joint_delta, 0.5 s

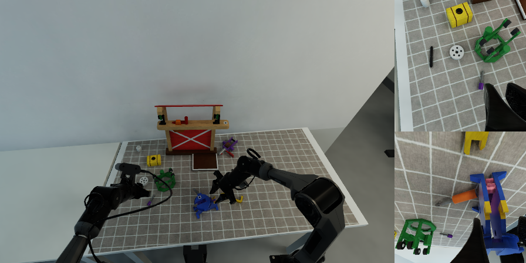R joints 31 102 -60 37 52 79, 250 -52 86, -17 48 -86, -94 -35 -1, 39. L joints -10 60 -44 -3 46 0, 269 251 165, 51 -14 -85, -25 -97 0, 18. Camera -101 43 889, 67 -4 -75, -6 -100 0

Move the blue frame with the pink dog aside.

R512520514519468488501 L500500500500500500499
